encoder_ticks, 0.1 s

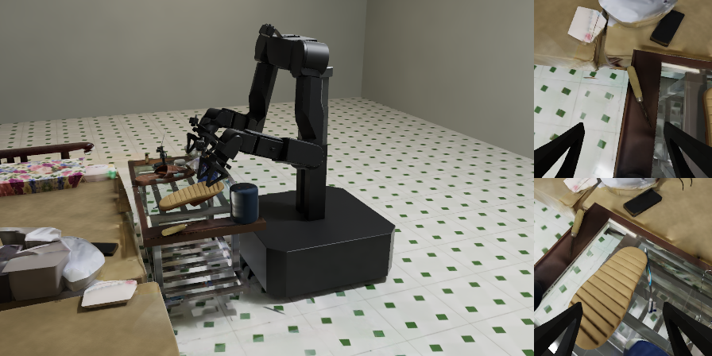R joints -17 -4 41 -96 -4 -12 68, 537 86 199, 59 36 -73, 52 -85 0, 79. L joints 10 -16 11 98 15 -1 -70, 573 363 186, 64 9 -77, 14 -99 0, 79. Torso joints 180. Base. Camera 947 1980 794, -33 -88 -34, -94 35 0
1854,1998,2520,957,2003,1914,2826,79,2157,1861,2174,3158,2223,2042,1254,79,180,0,0,2048

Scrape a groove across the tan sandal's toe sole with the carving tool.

1854,1997,2520,957,2003,1914,2826,77,2156,1861,2174,3157,2223,2042,1254,78,180,0,0,2048
